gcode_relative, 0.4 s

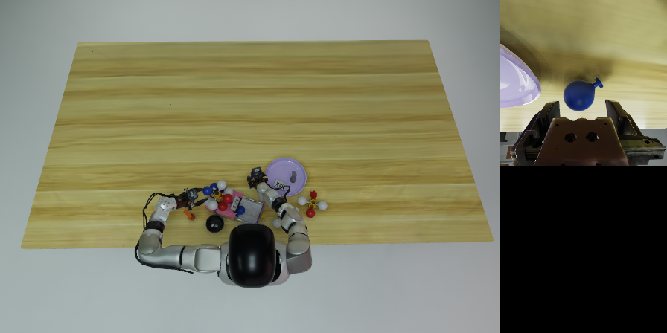R 381 -7 42, 69 23 -69, -28 96 4, 54. L 252 202 173, 40 -73 -56, 90 42 10, 36. Camera -25 -7 1230, 36 2 -93, 1 -100 -2

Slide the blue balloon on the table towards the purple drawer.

T1 G91 G1 X6.0 Y1.7 Z-6.5 A-0.3 B0.1 C0.5 S54.7
T2 G91 G1 X0.0 Y0.0 Z0.0 A0.0 B0.0 C0.0 S37.0
